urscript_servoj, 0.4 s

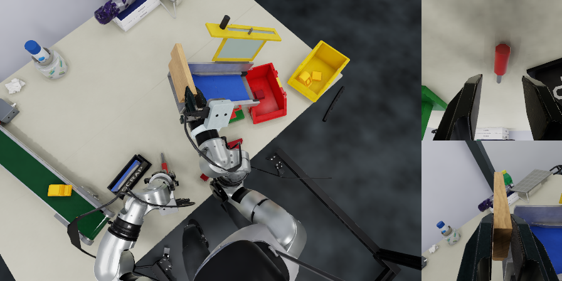R joints -62 0 -23 -37 54 71 -74, 366 -154 298, 95 -33 0, -29 -84 -47, 14. L joints -74 37 -60 0 50 -51 -66, 302 15 52, 36 -16 -92, 39 92 -1, 36. Camera 136 -33 823, 21 -16 -96, -60 -80 0
servoj([-1.0859, 0.0036, -0.4002, -0.6456, 0.9359, 1.2343, -1.3000]) # right
rq_move(212) # right
servoj([-1.2923, 0.6414, -1.0427, -0.0060, 0.8777, -0.8819, -1.1553]) # left
rq_move(144) # left

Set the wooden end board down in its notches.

servoj([-1.0829, 0.0026, -0.4032, -0.6438, 0.9416, 1.2391, -1.2988]) # right
rq_move(255) # right
rq_move(141) # left
